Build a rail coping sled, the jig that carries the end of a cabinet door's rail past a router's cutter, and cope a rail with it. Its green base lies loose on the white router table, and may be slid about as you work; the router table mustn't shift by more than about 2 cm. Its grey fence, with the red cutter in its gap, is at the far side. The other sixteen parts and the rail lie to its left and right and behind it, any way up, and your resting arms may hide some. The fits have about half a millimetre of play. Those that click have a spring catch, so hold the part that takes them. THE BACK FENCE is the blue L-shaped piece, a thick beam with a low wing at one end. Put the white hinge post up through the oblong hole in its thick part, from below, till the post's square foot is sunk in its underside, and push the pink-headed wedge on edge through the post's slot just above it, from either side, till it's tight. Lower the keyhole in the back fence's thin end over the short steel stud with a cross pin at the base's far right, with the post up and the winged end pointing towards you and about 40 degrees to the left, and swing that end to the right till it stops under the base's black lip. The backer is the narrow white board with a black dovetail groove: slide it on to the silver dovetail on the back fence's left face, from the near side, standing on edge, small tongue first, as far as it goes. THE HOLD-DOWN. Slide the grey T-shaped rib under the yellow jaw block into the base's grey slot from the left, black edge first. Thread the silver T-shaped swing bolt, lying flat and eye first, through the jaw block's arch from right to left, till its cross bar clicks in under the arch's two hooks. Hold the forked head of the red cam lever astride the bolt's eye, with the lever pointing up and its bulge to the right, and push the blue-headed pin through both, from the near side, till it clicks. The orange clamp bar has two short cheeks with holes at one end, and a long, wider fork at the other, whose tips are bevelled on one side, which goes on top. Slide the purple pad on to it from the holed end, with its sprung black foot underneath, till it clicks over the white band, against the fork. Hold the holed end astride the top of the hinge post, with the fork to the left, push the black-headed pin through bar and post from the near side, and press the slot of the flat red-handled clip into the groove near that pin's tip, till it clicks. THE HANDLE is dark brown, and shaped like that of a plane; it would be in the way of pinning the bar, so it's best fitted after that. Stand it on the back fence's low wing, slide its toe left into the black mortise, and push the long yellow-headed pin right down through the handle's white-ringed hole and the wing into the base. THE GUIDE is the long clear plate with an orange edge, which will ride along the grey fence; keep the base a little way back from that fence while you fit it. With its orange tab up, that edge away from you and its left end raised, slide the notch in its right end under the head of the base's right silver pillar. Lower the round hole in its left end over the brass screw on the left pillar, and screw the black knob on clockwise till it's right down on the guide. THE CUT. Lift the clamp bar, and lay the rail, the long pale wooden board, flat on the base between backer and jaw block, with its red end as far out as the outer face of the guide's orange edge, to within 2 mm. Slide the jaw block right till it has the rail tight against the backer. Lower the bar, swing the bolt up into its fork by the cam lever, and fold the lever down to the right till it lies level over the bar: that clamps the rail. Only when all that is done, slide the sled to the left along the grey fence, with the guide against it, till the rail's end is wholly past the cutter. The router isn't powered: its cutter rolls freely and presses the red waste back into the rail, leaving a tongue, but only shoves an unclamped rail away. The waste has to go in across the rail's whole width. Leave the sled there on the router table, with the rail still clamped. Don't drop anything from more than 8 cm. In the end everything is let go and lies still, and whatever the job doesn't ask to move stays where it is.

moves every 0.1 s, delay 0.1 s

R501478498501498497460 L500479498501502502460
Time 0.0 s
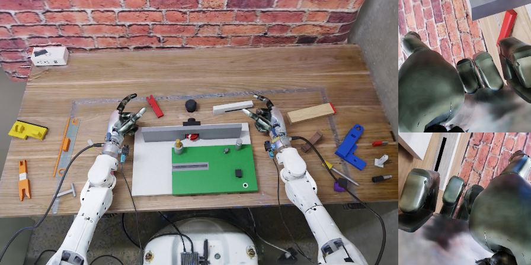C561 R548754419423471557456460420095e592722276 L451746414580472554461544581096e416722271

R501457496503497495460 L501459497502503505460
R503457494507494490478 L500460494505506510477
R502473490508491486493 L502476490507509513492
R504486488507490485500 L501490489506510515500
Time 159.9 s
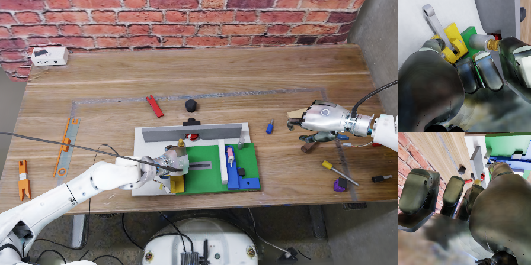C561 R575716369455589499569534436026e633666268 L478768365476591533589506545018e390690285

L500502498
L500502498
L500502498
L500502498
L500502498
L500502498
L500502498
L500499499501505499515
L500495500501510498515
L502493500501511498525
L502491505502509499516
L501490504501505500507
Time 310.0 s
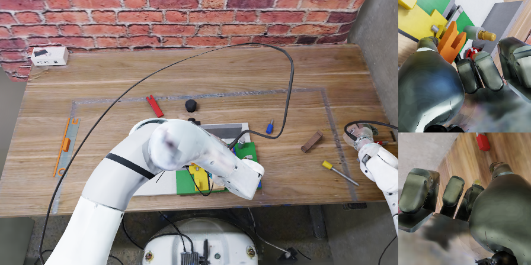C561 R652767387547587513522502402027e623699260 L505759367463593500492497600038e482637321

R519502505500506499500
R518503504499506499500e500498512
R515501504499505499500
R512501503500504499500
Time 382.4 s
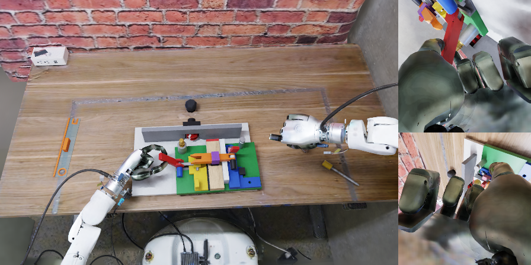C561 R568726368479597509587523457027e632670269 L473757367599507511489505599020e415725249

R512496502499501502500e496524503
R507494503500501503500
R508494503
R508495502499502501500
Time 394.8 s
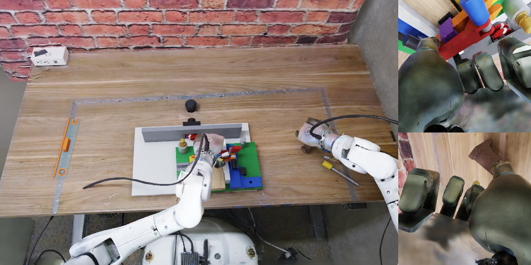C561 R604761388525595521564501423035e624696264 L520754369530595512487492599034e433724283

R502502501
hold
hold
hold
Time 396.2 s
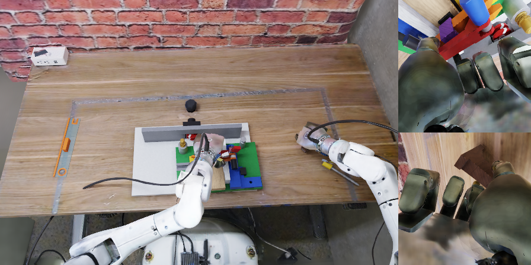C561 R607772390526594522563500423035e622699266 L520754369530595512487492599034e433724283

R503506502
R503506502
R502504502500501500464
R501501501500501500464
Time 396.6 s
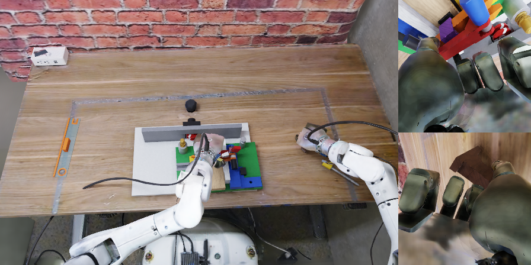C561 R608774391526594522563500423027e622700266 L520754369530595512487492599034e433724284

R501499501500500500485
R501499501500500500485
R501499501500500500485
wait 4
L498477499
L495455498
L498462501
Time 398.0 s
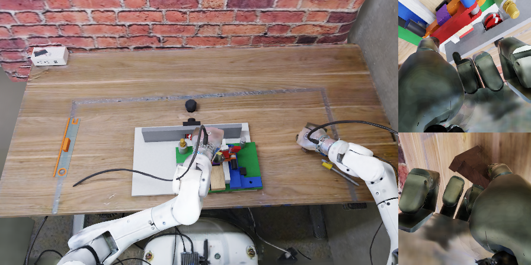C561 R608774391526594522563500422019e621700267 L519743368530595512488492599034e432721288

hold
R500493500
R500485500
R501480501
R501480500
R501481500
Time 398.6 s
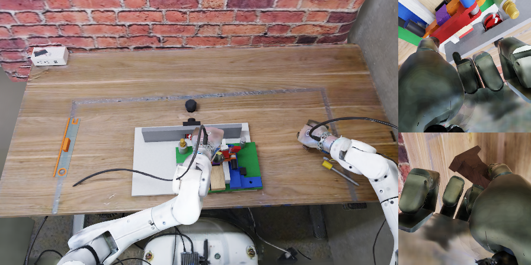C561 R607769391526594522563501422019e623698267 L518743369530595512487492599034e432721288

R501481500
R493481495497502507490
R484481489495504515490
R483480489495505517490
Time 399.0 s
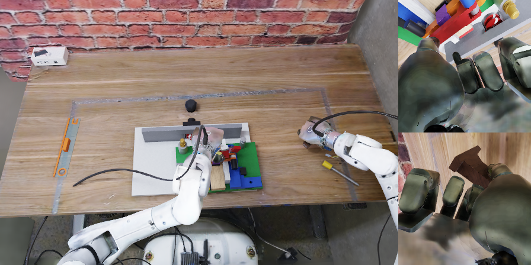C561 R604762389519597518562502422019e624696267 L518743368530595512488492599034e432721288

R484482489494505517490
R484485487494504517490
R484486488494504517490
R484489488494505517490
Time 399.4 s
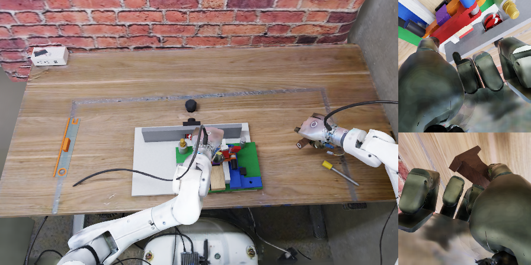C561 R596754384494600508556510418019e624696266 L518743368530595512488492599034e432721288

R483492487494505517490
R482494486493505517490
R483496486493505517490
R483497487493505517490
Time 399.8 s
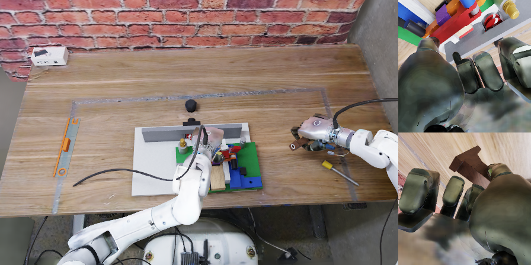C561 R588750378470595499547514413019e624697265 L518743368530595512488492599034e432721288

R483499486493504517490
R482500486493504518490
R481502485493505518490
R481504485493505517490
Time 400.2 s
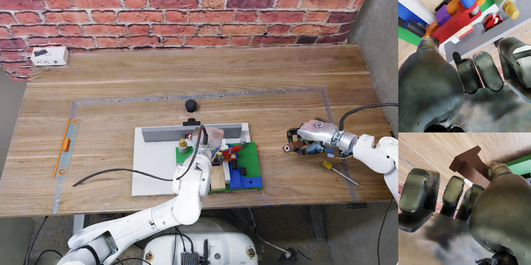C561 R580747373446584493538517409019e622699262 L518743368530595512488492599034e432721288

R481504485493504517490
R481504485493504518490
R480506484492504518490
R480508484492504517490
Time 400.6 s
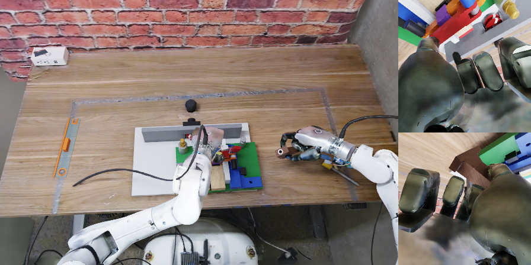C561 R572747367426567489528516406019e620703258 L518743368530595512488492599034e432721288

R479508484493504517490
R479510484492504518490
R479511484492504518490
R479513484492504517490
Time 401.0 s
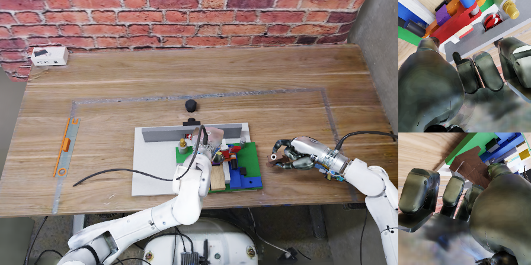C561 R564749362411545488519512403019e616708254 L518743368530595512488492599034e432721288

R478515484493504518490
R480515486493504517490
R483515487494503514490
R486512489495502511490
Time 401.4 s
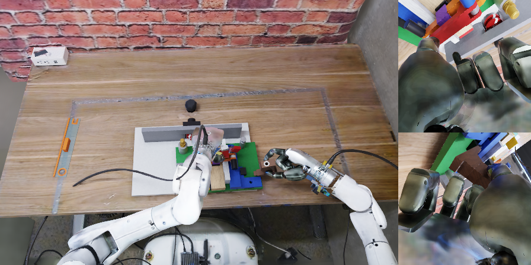C561 R557753356403522490512506401019e610714250 L518743368530595512488492599034e432721288

R491508493497501506490
R493506494498501505490
R493505495498502506490
R492507494497501506490
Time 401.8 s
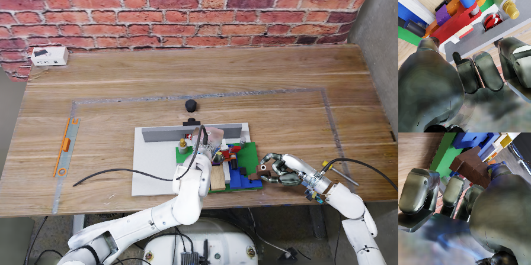C561 R553755354401511492509503400019e607717249 L518743368530595512488492599034e432721288

R493506494498501505490
R493505495498501505490
R493505496498501505490
R493506495498501505490
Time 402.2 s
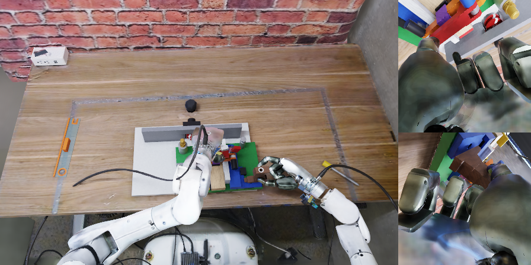C561 R551757352400504493507501400019e604719248 L518743368530595512488492599034e432721288

R496503496499500503490
R498501498
hold
hold
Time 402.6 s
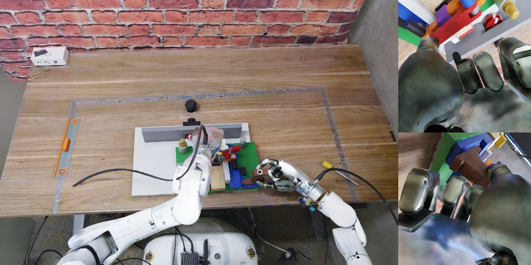C561 R550758351400501494506500400019e603720248 L518743368530595512488492599034e432721288

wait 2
R499501500
R499502500
R499502500
R499503500
R499503500
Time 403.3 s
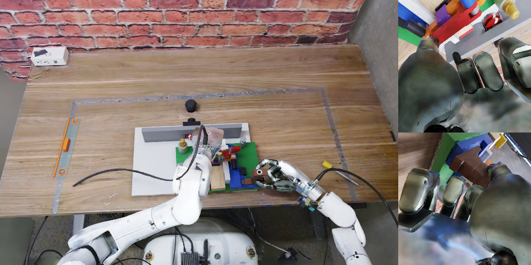C561 R550759351400500494506500400019e603720248 L518743368530595512488492599034e432721288

R499503500499500499490
R499502500
R500500500500500500490
R500500500
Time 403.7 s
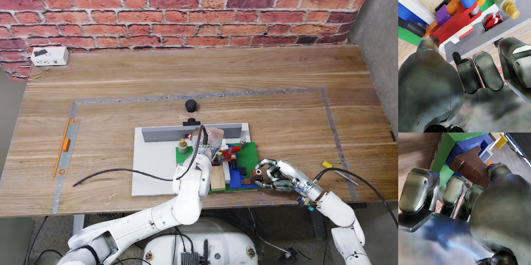C561 R549759352400501493507500400019e603720248 L518743368530595512488492599034e432721288

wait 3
R498500500
R496500500
R494500499
R494500499
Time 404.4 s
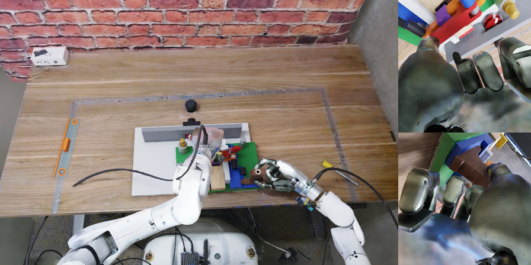C561 R548759352400501494506500400019e602720248 L518743368530595512488492599034e432721288

R494500499
R494500499
R493500499
R493500499
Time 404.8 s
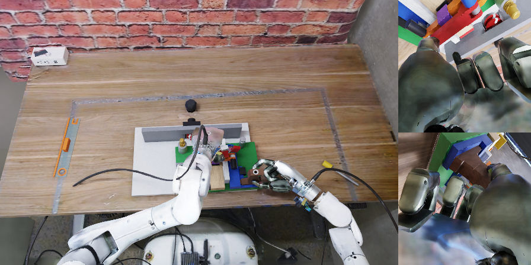C561 R546759351400501494506500400019e602720247 L518743368530595512488492599034e432721288

R497500499
hold
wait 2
R499500500499500499518
R499500500499500499518
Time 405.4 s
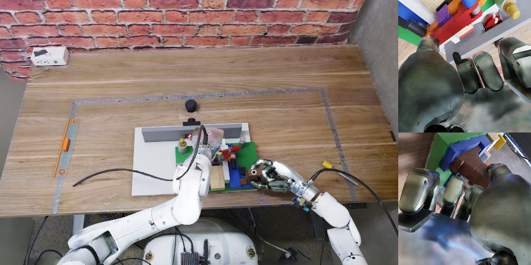C561 R545759351400501494506499400019e602720247 L518743368530595512488492599034e432721288

R500500499500500500514
hold
hold
hold
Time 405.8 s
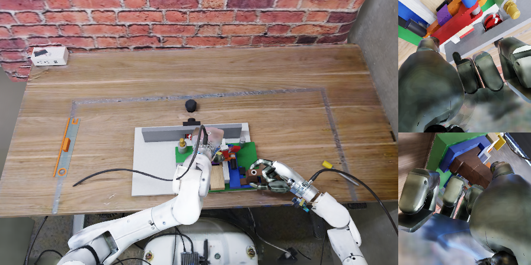C561 R545759351400501494506499400031e602720246 L518743368530595512488492599034e432721288

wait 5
R507497500
R513493501
R517492501
R518492500
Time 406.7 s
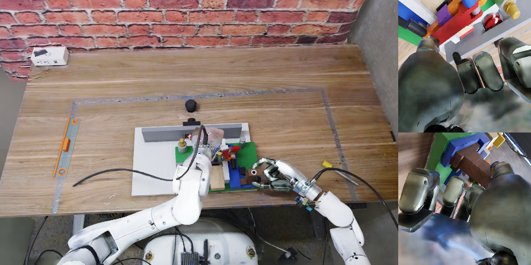C561 R548757351400500494506499400031e603719246 L518743368530595512488492599034e432721288

R518493500
R518493500
R525499503498504493500
R533505506496508488500
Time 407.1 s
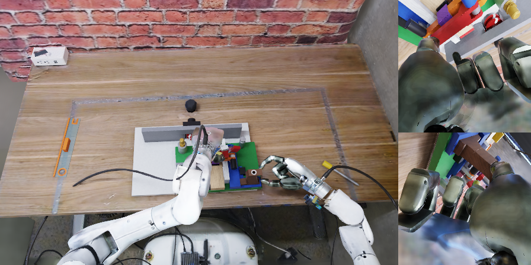C561 R555755352400502495505498400031e607717246 L518743368530595512488492599034e432721288

R524503503498506491500
R524503502498505491500
R530506505496507488500
R525502505497506491500
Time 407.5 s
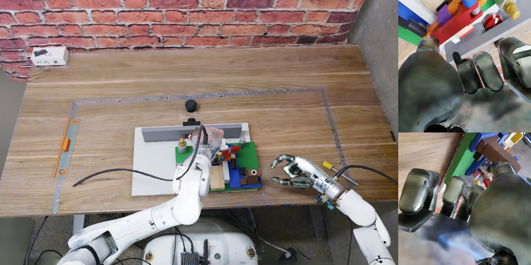C561 R566757354401517504495494400031e612711240 L518743368530595512488492599034e432721288

R523501503498506491500
R530506504496508488500
R524503504497506491500
R523502504498506491500
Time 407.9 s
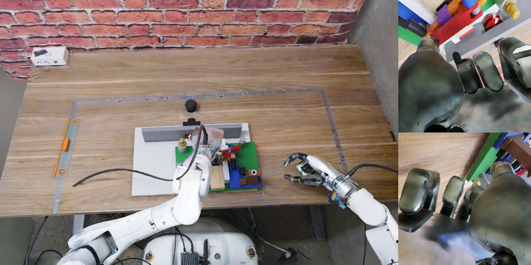C561 R576759357406531512484491402031e616705236 L518743368530595512488492599034e432721288

R529505505497508488500
R523502504497505491500
R523501504497505491500
R530505506496508488500
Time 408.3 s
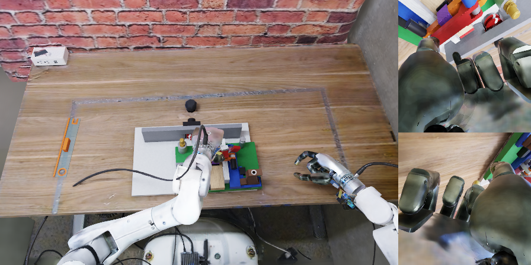C561 R586761359412544519474490404031e619701233 L518743368530595512488492599034e432721288

R522502504498506491500
R522501504498505491500
R530505506496508488500
R523502505498506491500
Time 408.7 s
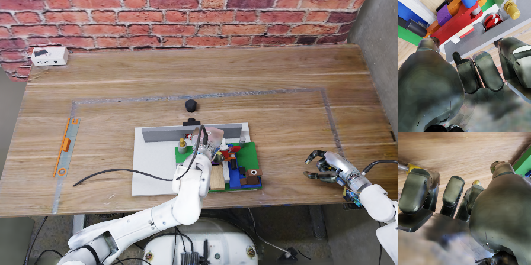C561 R597763361422558525464490407031e620698231 L518743368530595512488492599034e432721288

R520501505498505491500
R529506506496508488500
R522502505498506491500
R518501504498504492500
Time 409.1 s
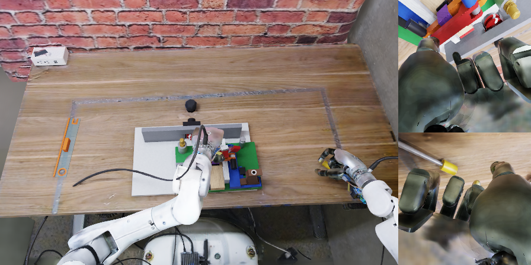C561 R607765364434569529453493412031e622696231 L518743368530595512488492599034e432721288

R522504504497505491500
R522503506497506491500
R511501504499503495500
R507500504499502496500
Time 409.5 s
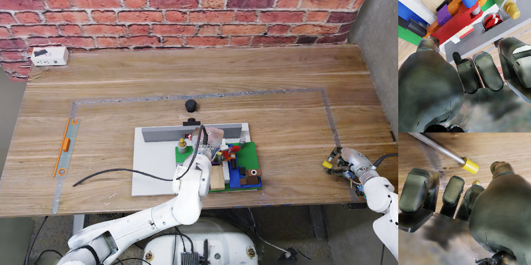C561 R615767365445577531446496416031e623695233 L518743368530595512488492599034e432721288

R510502503499503495500
R510501504499503496500
R507501503499502497500
R507501503499501497500
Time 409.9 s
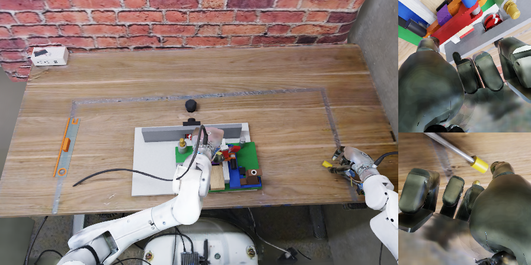C561 R619767366451581532443498418031e624694234 L518743368530595512488492599034e432721288

R506501502499501497500
R507501502499502497500
R507501502499502497500
R504500502
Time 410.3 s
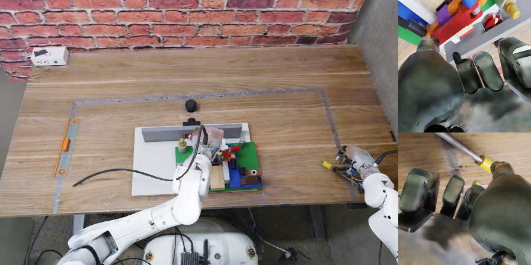C561 R622768367455583532441499419031e624694236 L518743368530595512488492599034e432721288

R501500502
hold
hold
hold
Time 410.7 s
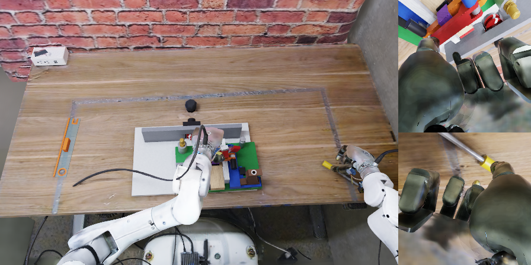C561 R623768367456584532440500420031e624694237 L518743368530595512488492599034e432721288

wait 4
R499502501
R497505502
R496506503
R497507503500501500500
R497506503
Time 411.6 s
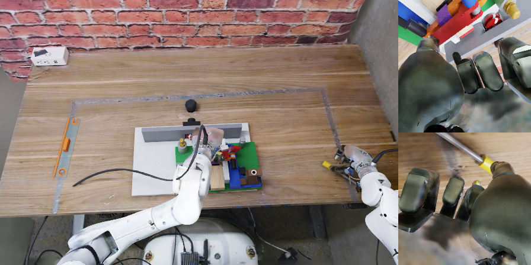C561 R622770368456584532440500420031e624695238 L518743368530595512488492599034e432721288

R496507502
R497507502
R497507502
R497507502
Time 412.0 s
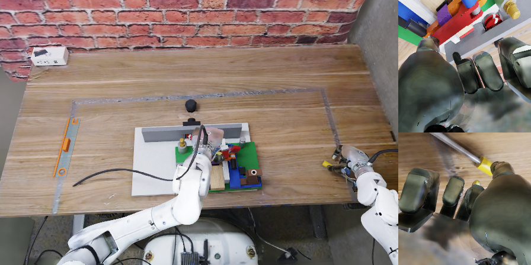C561 R621772369457584533440500420031e624696239 L518743368530595512488492599034e432721288

R498505501
R498505501
R498506502
R497507502500501500500
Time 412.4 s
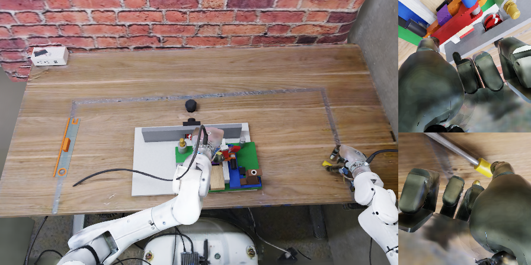C561 R620774370457584533440500420031e623697240 L518743368530595512488492599034e432721288

R497507502
R497505501
R497505501
R498506502
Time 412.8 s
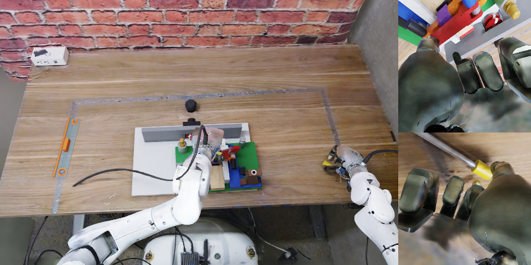C561 R618776371457584533440500420031e623698241 L518743368530595512488492599034e432721288

R498506501
R498505501
R498503501
R498503500
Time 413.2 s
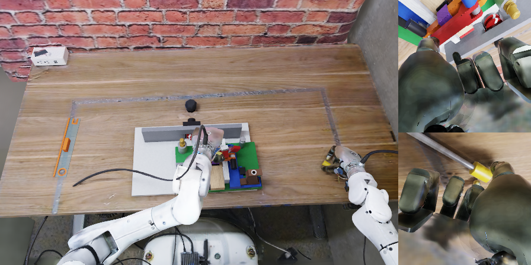C561 R618778372457584533440500420031e622699242 L518743368530595512488492599034e432721288

R499503500
R499503500
R500502500500501500468
R500501500500501500468
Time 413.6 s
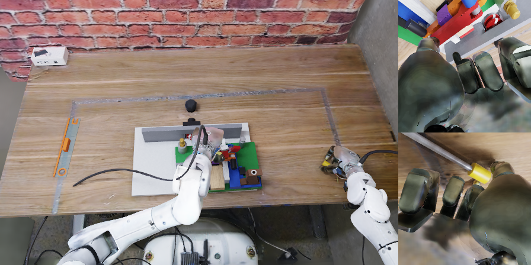C561 R617779372457584533440500420024e622700243 L518743368530595512488492599034e432721288

R499501500500500500487
R499501499500500500487
R499500499500500501487
hold
hold
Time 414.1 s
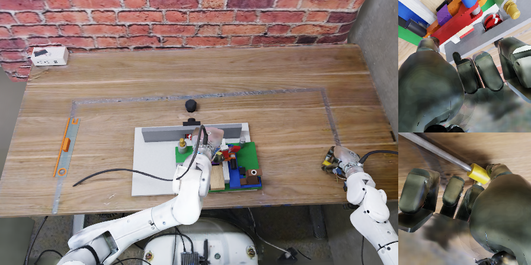C561 R617779372457584533439501421017e622700243 L518743368530595512488492599034e432721288

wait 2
R500493500
R500485500
R500480501
R501479502
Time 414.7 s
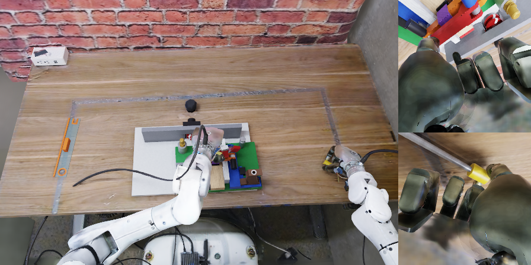C561 R617776372457584533439500421017e622699242 L518743368530595512488492599034e432721288

R501479501
R501479501
R491467499500497506490
R481455496499494512490
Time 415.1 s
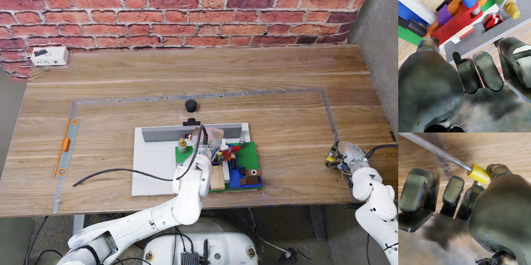C561 R616768371455583532440498420017e624696241 L518743368530595512488492599034e432721288

R479446498499493514490
R480446498499493515490
R480450498501493516490
R480454497501493516490
